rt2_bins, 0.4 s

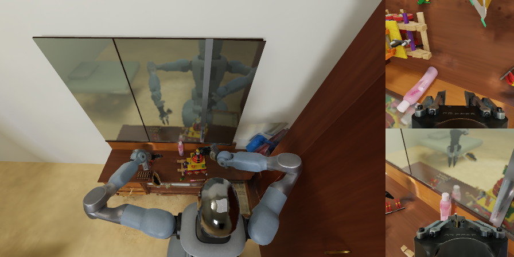R 566 57 317, 62 56 -55, 67 -74 1, 4. L 551 378 191, 53 -30 -80, -6 92 -38, 36. Camera -124 76 1340, 66 2 -75, 3 -100 0

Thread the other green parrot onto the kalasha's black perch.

0 128 129 128 128 129 72 255 130 164 101 134 165 192 168
